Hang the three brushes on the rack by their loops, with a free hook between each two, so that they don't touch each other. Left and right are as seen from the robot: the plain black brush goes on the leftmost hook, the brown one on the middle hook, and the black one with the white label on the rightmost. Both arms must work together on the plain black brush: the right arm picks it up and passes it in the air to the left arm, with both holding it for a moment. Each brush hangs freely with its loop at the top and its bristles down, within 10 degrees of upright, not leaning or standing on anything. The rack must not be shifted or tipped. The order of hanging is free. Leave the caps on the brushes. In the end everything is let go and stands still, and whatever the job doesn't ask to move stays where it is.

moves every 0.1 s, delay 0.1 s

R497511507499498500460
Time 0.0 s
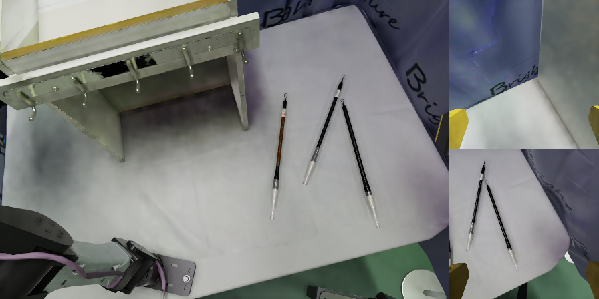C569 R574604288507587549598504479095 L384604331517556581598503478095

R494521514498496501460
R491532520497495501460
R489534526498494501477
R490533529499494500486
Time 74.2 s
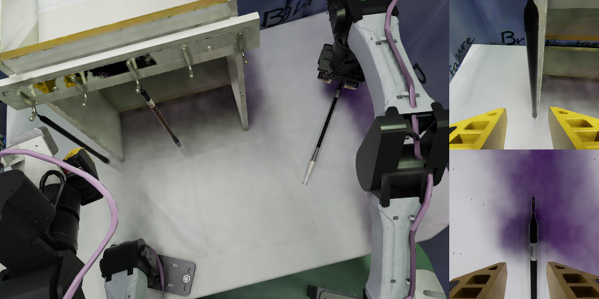C569 R547666349509599512592496460031 L419615293466550580593504536032

R499501489494500500500
R499501489494500500500
R499501489495500500500
R499501489495500500500
R499501489495500500500
R499501489495500500500
R499501489495500500500
R499501489495500500500
R499501489495500500500
R499501490495500500500
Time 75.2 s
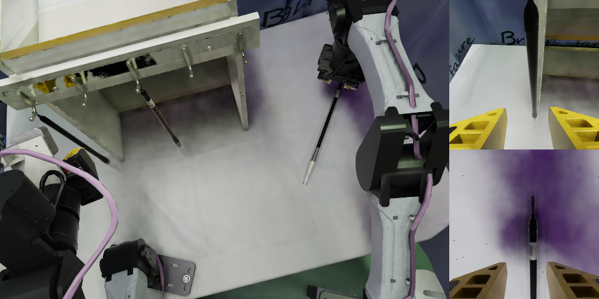C569 R547666349509599511592496460031 L419615293466550580593504536032

R499500493497500500500
R499500496
hold
hold
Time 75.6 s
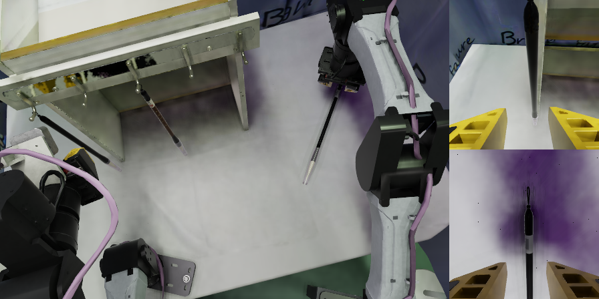C569 R547666347510599508592494460031 L419615293467550580593504536032

hold
R500503499
R500506499
R500505499
R500502502
R500500505503500501500
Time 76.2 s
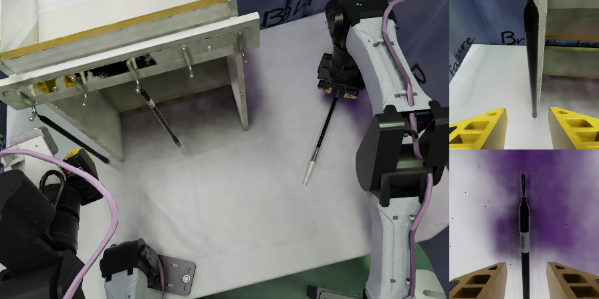C569 R547670344510599504592492461031 L419615293467550580593504536032

R500498505504500501500
R500497506504500501500
R500500504504500501500
R501496506505500501500
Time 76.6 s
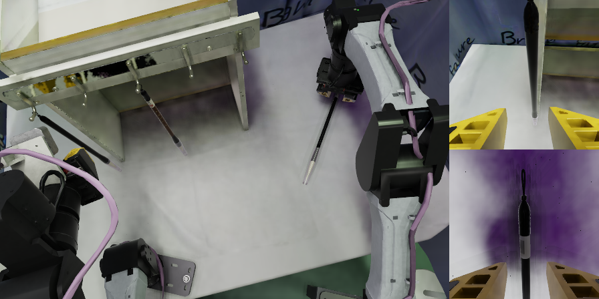C569 R547673343510600503592492461031 L419615293467550580593504536032

R501497506505500501500
R501493508506500500500
R502492509506500500500
R502492508506500500500
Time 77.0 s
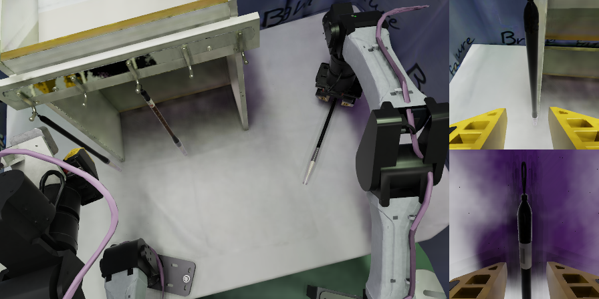C569 R547676343509600501592492461031 L419615293467550580593504536032

R502494508506500500500
R502495508506500500500
R500500500500500500500
hold
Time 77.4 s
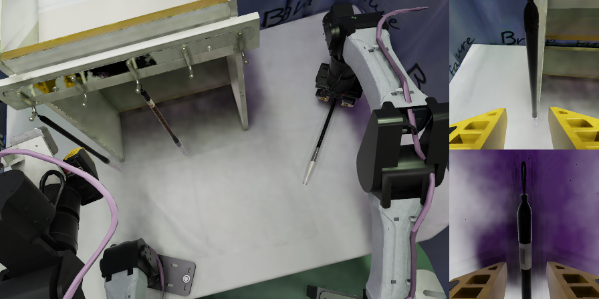C569 R547676343509600503592492461031 L419615293467550580593504536032

hold
R500499502
R500499502501500500468
R500500502501500500468
R500500502501500500488
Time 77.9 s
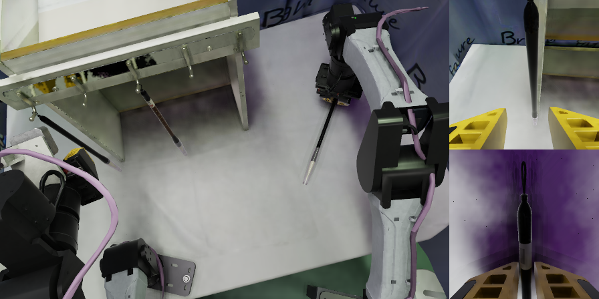C569 R547676343509600503592493461010 L419615293467550580593504536032

R500500502501500500493
R500500502501500500493
R500500502501500500493
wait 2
R500495499
R499492498
R498482496
R497472495
R497462493
R497453493
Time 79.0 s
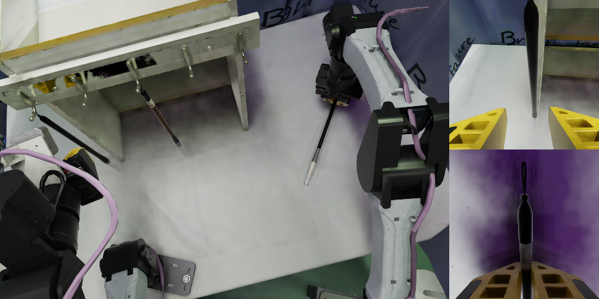C569 R547676342509600501592492461007 L419615293467550580593504536032

R497457496503500500493
R497463498504500500493
R497472498503500500493
R497479498
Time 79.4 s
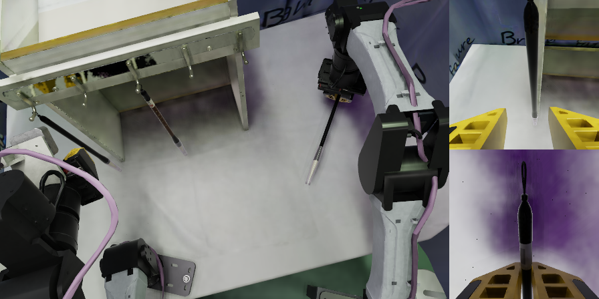C569 R547670341509600501592492461007 L419615293467550580593504536032

R497480500503500500493
R497480501504500500493
R497480502504500500493
R497480502504500500493
R497480502504500500493
R497480502504500500493
R497480501504500500493
R497481502504500500493
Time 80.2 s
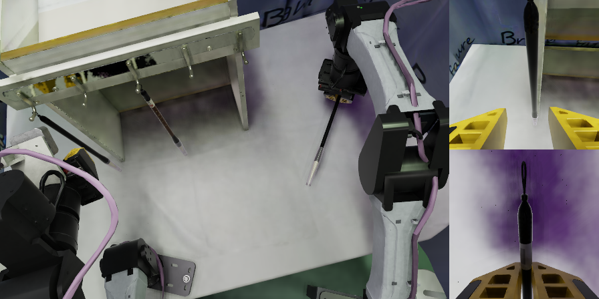C569 R547669340509600500592491461007 L419615293467550580593504536032

R497484502503500500493
R498490501
R498494500
R498495499
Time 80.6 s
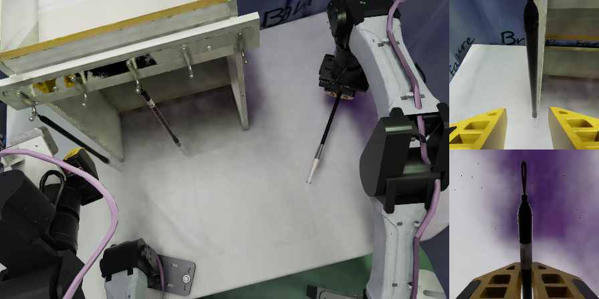C569 R547666341509600503592492461007 L419615293467550580593504536032

R498495500
R498495500
R498495500
R498496500
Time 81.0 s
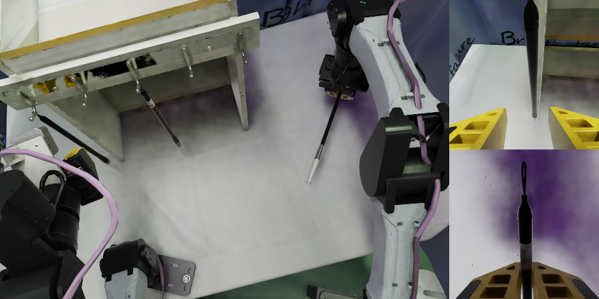C569 R547666340509600502592492461007 L419615293467550580593504536032

R498496501
R498496500
R498496501
R498496500
R498496500
R494487501504498502493
R491477502507495505493
R485468503512490508493
R480462503516485511493
R477463503518482511493
R475466505520480512493
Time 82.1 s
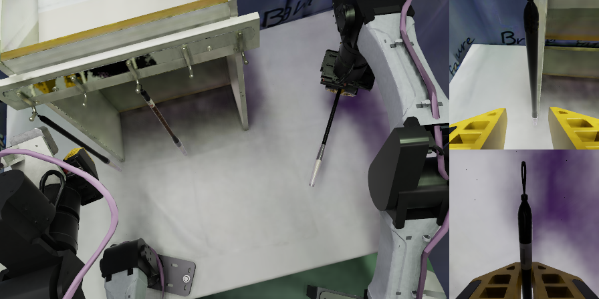C569 R544656339502599511594501467007 L419615293467550580593504536032

R474471506521479511493
R474473505521478510493
R475473505522478510493
R474471505524478510493
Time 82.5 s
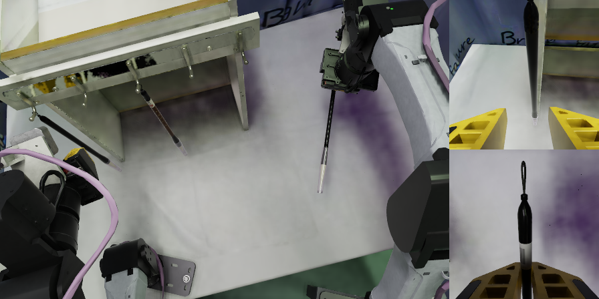C569 R539647336489596526598515485007 L419615293467550580593504536032

R475470505525479510493
R475468505526479509493
R474467506527479509493
R474467505527479509493
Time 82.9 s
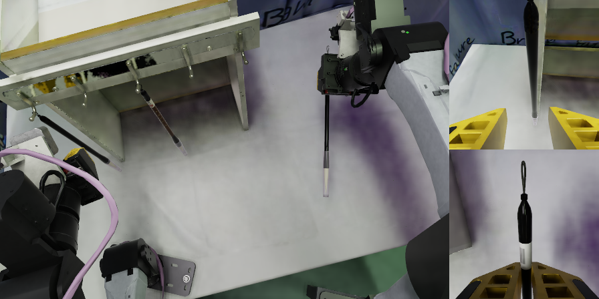C569 R534640333475588541597524506007 L419615293467550580593504536032

R474466504527479509493
R475464504527480509493
R476462504528480509493
R476461502528480509493
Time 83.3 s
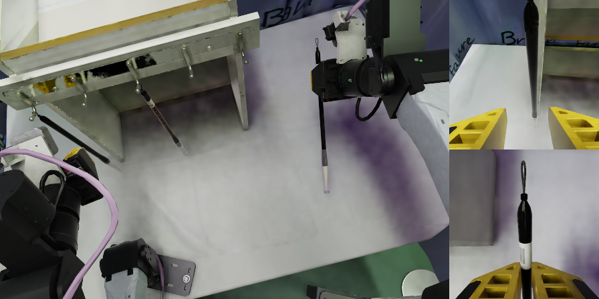C569 R528632331461576552592528527007 L419615293467550580593504536032

R477460501529480509493
R478458500529480509493
R479456499529480509493
R480455497529481509493
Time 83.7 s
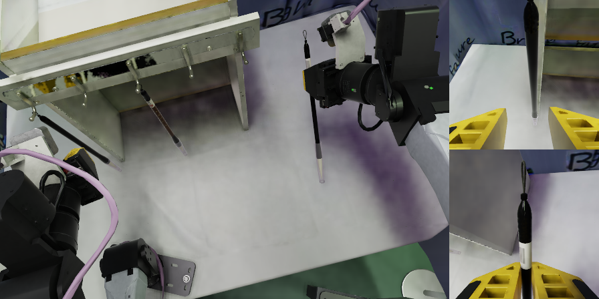C569 R522622329446560559583528548007 L419615293467550580593504536032

R482456494529481509493
R482457491529480508493
R481459488529480508493
R481461485529479507493
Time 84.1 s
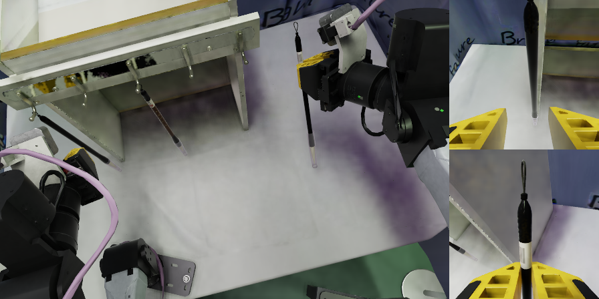C569 R517612325432542560572522566007 L419615293467550580593504536032

R479468480528478507493
R478472476527477506493
R473485473524477506493
R471495472520478506493
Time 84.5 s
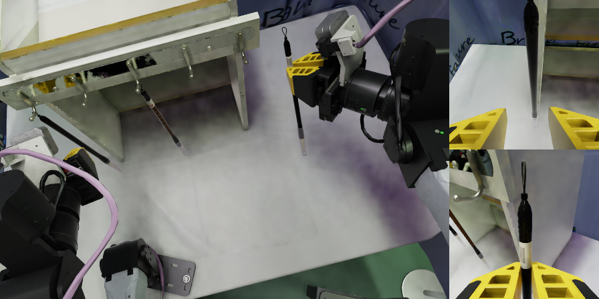C569 R511606319419525553557512581007 L419615293467550580593504536032

R472501475517480505493
R475503480514482504493
R480501485512486504493
R483502488510488503493
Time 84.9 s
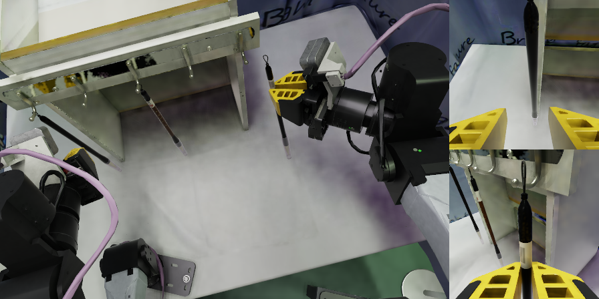C569 R504608313410517541542506590007 L419615293467550580593504536032

R486504491508490503493
R488505495506492502493
R490507500505493502493
R490509503504494502493
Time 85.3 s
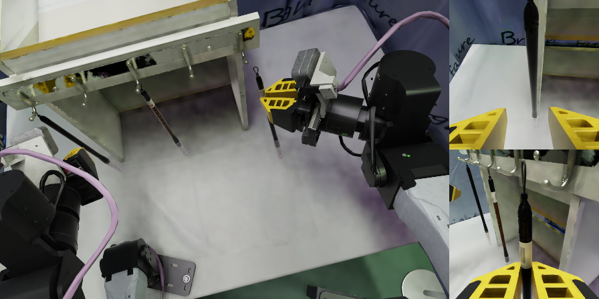C569 R501609310407513535536503593007 L419615293467550580593504536032

R492510503503494501493
R493509504502495501493
R495507506502496501493
R495505505503497501493
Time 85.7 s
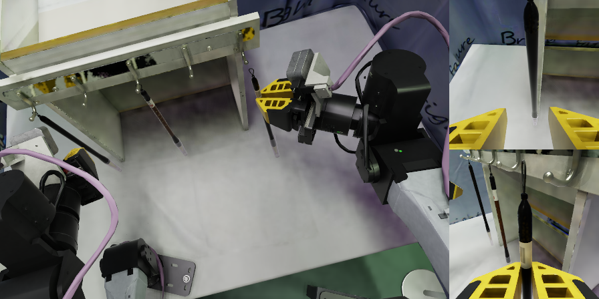C569 R500611311406513532533503594007 L419615293467550580593504536032

R496502504504497501493
R496499502504497501493
R496499502504497501493
R496499502504497501493
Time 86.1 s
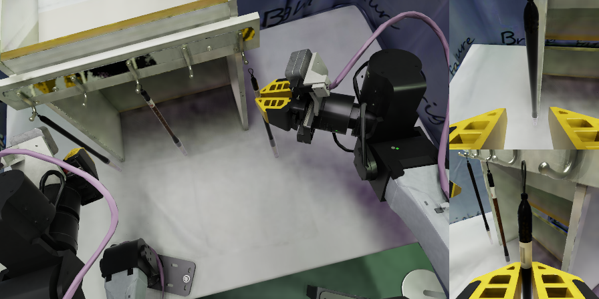C569 R499612312406513532533504594007 L419615293467550580593504536032

R496499502504497501493
R496499502504497501493
R496499502504497501493
R496499502504497501493
R497499502503498501493
R498498501503498501493
R499497500
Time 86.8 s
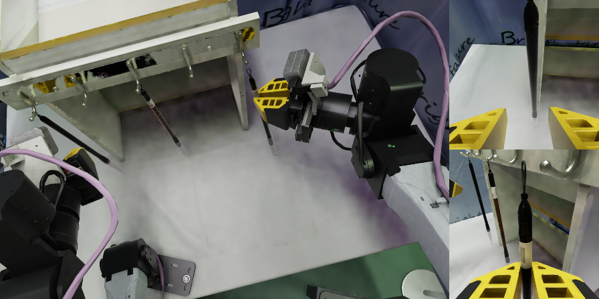C569 R499612312405512530531502595007 L419615293467550580593504536032

hold
hold
hold
hold
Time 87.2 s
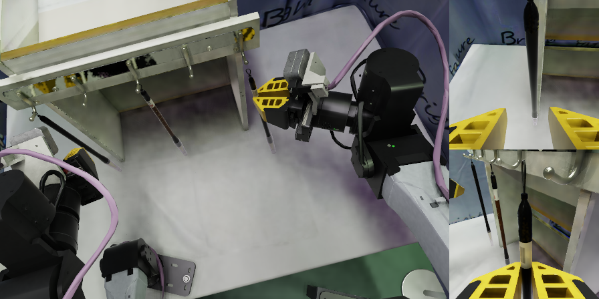C569 R498611312405511530530501595007 L419615293467550580593504536032

hold
R500501503
R499502504
R498502506499500499493
R498500506
R498498505
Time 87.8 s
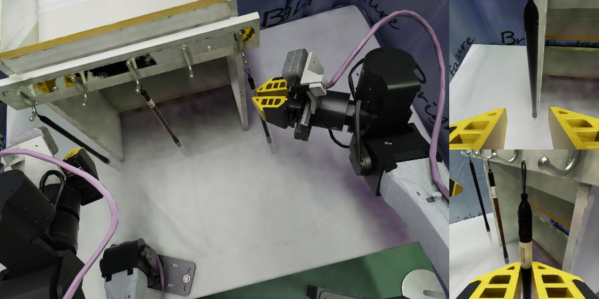C569 R498613313405511529530502596007 L419615293467550580593504536032

R499499502
hold
hold
hold
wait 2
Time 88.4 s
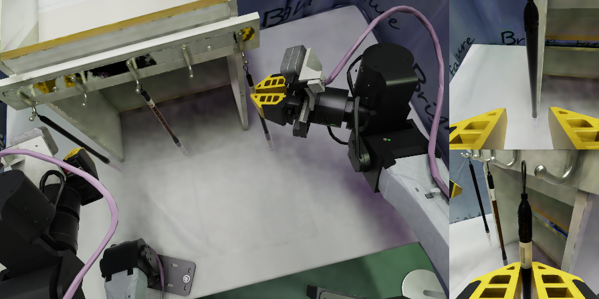C569 R497612314405511529529501596007 L419615293467550580593504536032

hold
hold
hold
hold
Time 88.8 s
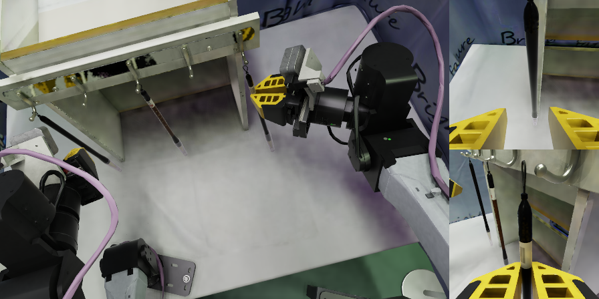C569 R497612314405511529529502596007 L419615293467550580593504536032

hold
hold
R501500502
R501499503
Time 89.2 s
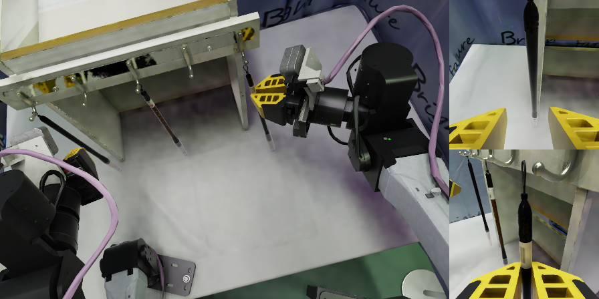C569 R498612314405512529530502595007 L419615293467550580593504536032

R501499504
R501500504
R501501504
R501502503
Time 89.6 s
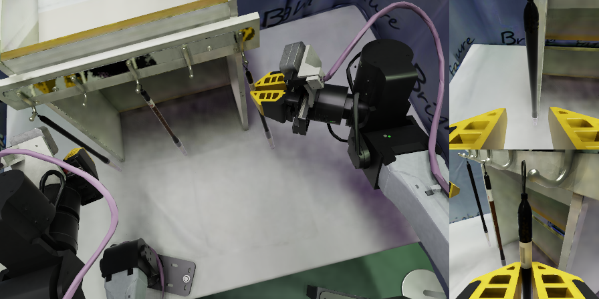C569 R497612315405512529530501595007 L419615293467550580593504536032

R501502504
R501502504
R501502504
R501502504
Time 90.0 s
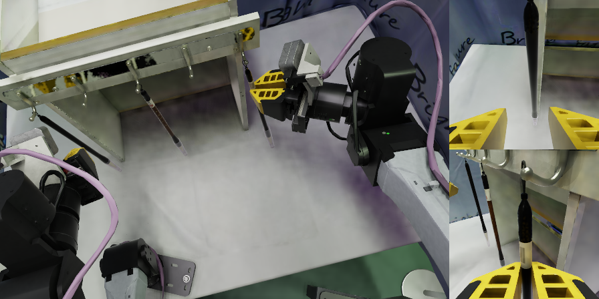C569 R497612316405512529530501596007 L419615293467550580593504536032

R500503505500500502493
R499503506500501504493
R500500500500500500493
R500500500
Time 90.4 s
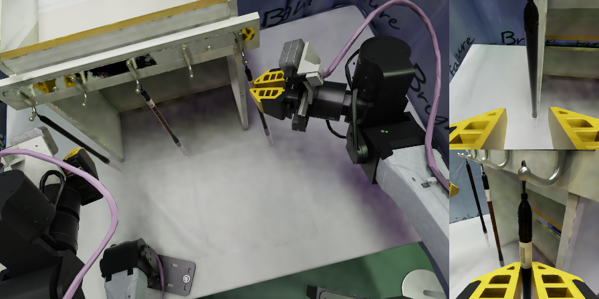C569 R497612317405511529529501596007 L419615293467550580593504536032

R500500498
R500498498
R500498498
R500498498
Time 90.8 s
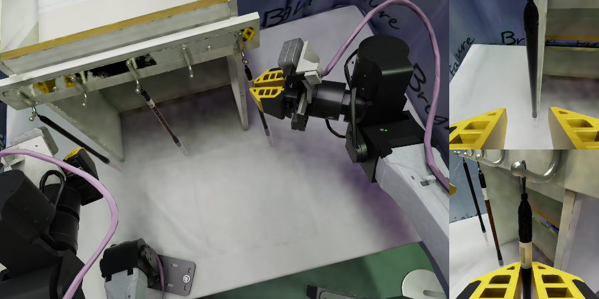C569 R497613317405512529529502596007 L419615293467550580593504536032

R500498498
R499498499502500503493
R498499501502500504493
R498500502503500506493
R497505502501500506493
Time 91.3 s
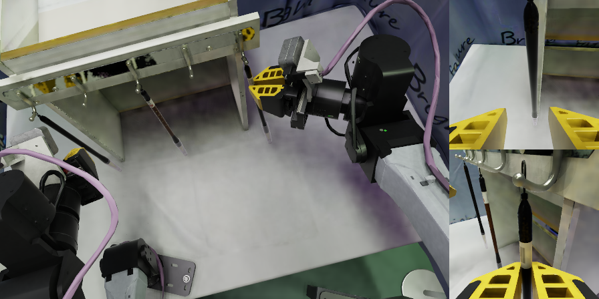C569 R497611317405509529529500596007 L419615293467550580593504536032

R497507502501499507493
R496505502501499507493
R496504501501499507493
R496503500501499507493
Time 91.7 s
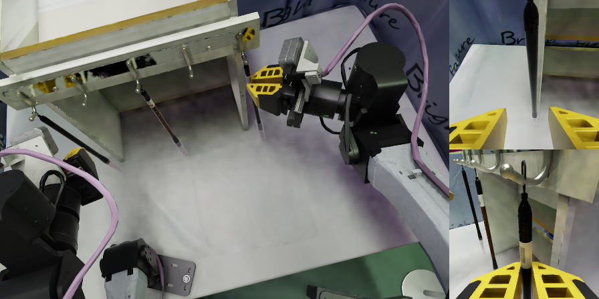C569 R496613319405504530530500596007 L419615293467550580593504536032

R498503498501499506493
R499503498500499504493
R500503497
R500503496
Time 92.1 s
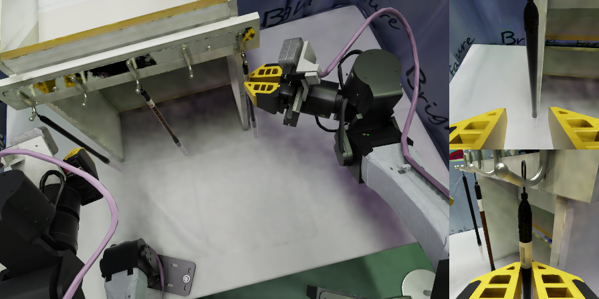C569 R495612320404499529529500596007 L419615293467550580593504536032

R500505496
R500505496
R500505496
R500505496
R500505496
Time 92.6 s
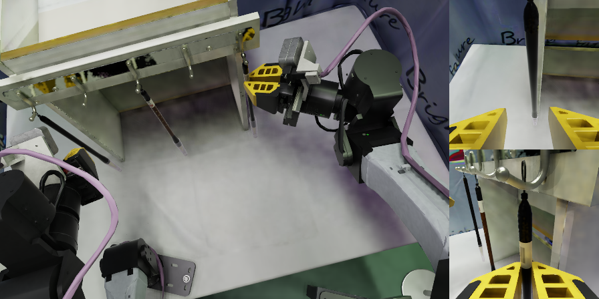C569 R495612320404499529529500596007 L419615293467550580593504536032

R500505497
R500504498
R500502499
R500502499
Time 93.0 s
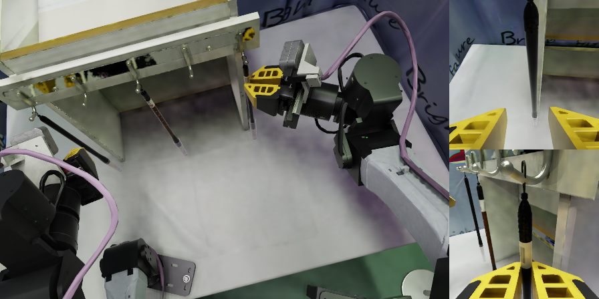C569 R495613319404498529529500596007 L419615293467550580593504536032

R500503499
R500503499
R500503499
R500503499
R500503499
R500503499
R500503500
R500503500
R501502500
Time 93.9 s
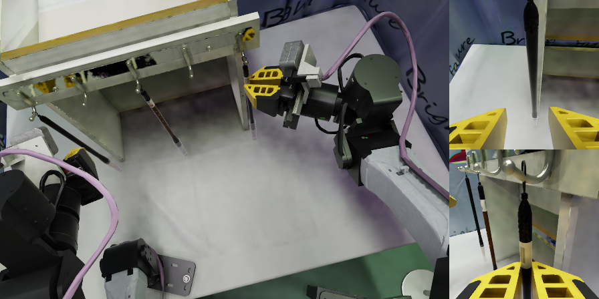C569 R495613319404498529529500596007 L419615293467550580593504536032

hold
hold
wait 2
R501501501500501500525
R500501501500501500525
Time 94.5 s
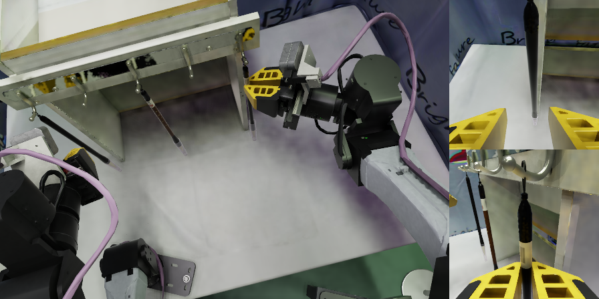C569 R495613319404498528528501596010 L419615293467550580593504536032

R500500501500501500519
hold
hold
hold
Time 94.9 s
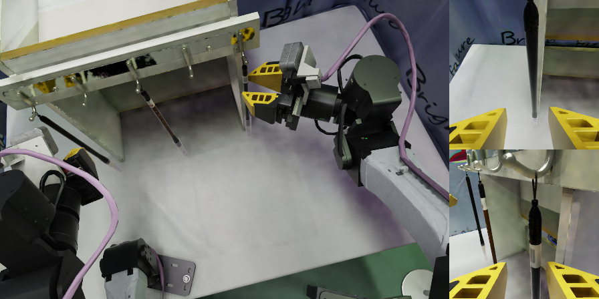C569 R495614319404498528528501596031 L419615293467550580593504536032

hold
hold
R505499499
R510498498
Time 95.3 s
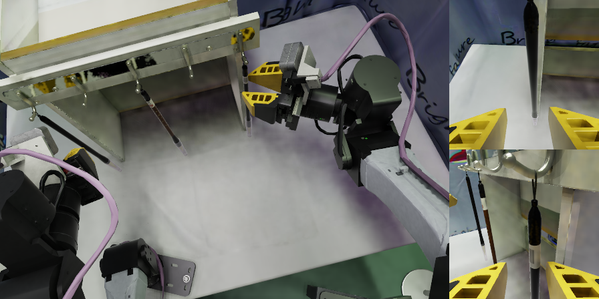C569 R495614319404498528528501596031 L419615293467550580593504536032

R519497496
R527493494
R533490490
R530487486
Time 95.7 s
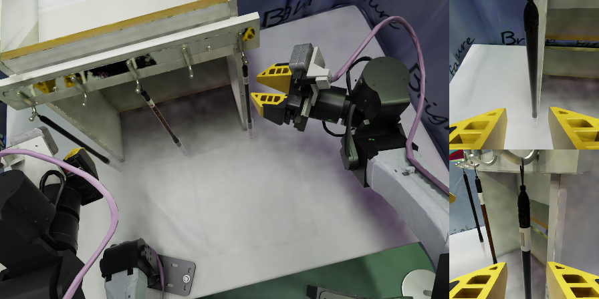C569 R500615319405499530530503595031 L419615293467550580593504536032

R525487484502497500500
R519489486502497500500
R516492488
R513495488
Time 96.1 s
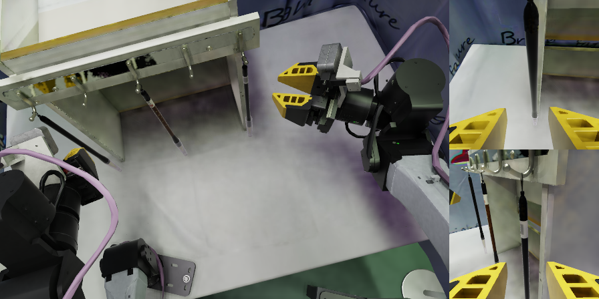C569 R507613317405498530530501595031 L419615293467550580593504536032

R512494489
R511493490
R511492491
R511493491
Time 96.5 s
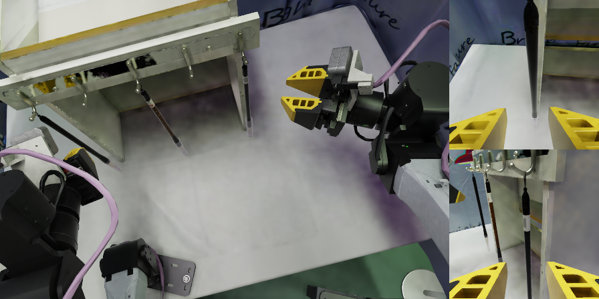C569 R511613315404498529529501596031 L419615293467550580593504536032

R510493491
R507493492
R505493494
R503494495
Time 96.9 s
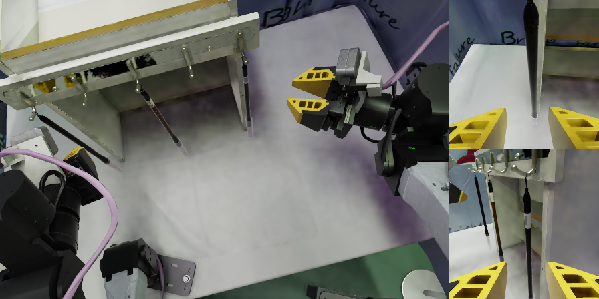C569 R513612314404498529529501596031 L419615293467550580593504536032

R503494495
R503494496
R503494496
R503494496
R503494496
R503494496
R503495496
R502498497
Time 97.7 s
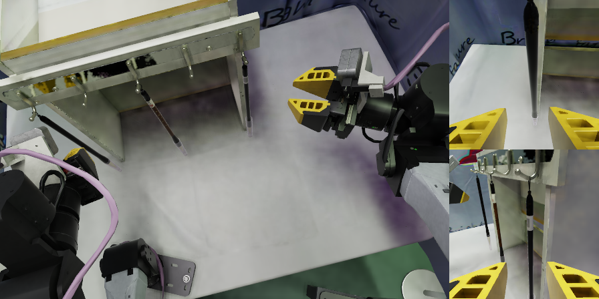C569 R513611313404498528528500596031 L419615293467550580593504536032

hold
R501502500
R501502500
R501502501
hold
hold
R501502501
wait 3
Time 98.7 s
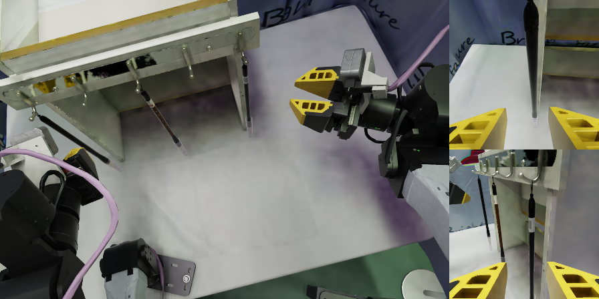C569 R513610313404498528528499596031 L419615293467550580593504536032

hold
hold
hold
hold
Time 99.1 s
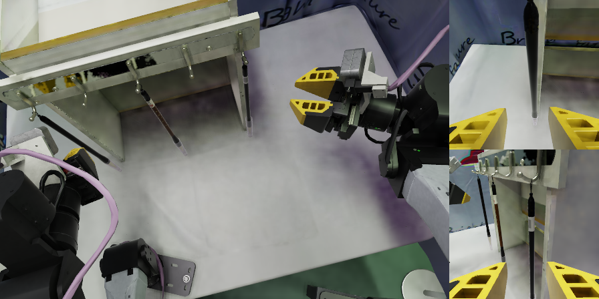C569 R513611313404498528528500596031 L419615293467550580593504536032

hold
hold
hold
hold
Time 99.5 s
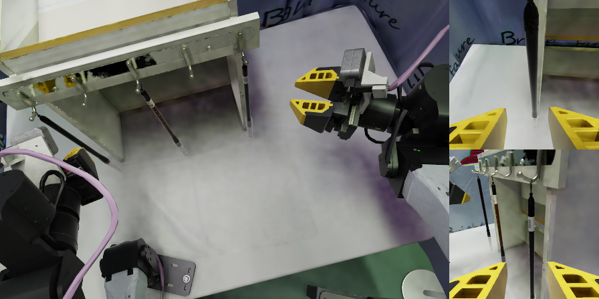C569 R513611313404498528528500596031 L419615293467550580593504536032

hold
hold
hold
hold
